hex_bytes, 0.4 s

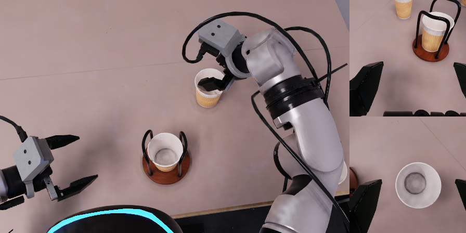R 77 546 340, -45 85 29, 55 0 83, 81. L -170 550 155, 78 43 45, 51 -2 -86, 81. Camera 678, 0 92 40, 100 0 0

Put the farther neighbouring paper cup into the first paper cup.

6F282D9E5800800800033800800800800800800000
